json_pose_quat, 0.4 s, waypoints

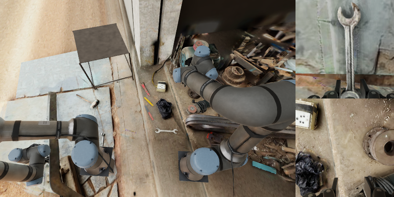R 518 -277 190, 0 0 -100, 12 -99 0, 45. L 3 738 -175, 0 -3 -100, 29 -96 3, 34. Camera -121 -10 1073, 50 1 -87, 5 -100 2
{"right": {"position": [0.518, -0.277, 0.190], "rotation": [0.001, -0.998, -0.060, 0.002], "gripper": 0.045}, "left": {"position": [0.003, 0.738, -0.175], "rotation": [0.013, 0.989, 0.146, -0.001], "gripper": 0.034}}

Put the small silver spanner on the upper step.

{"right": {"gripper": 0.044}, "left": {"position": [-0.002, 0.760, -0.150], "rotation": [0.010, 0.989, 0.145, -0.001], "gripper": 0.000}}
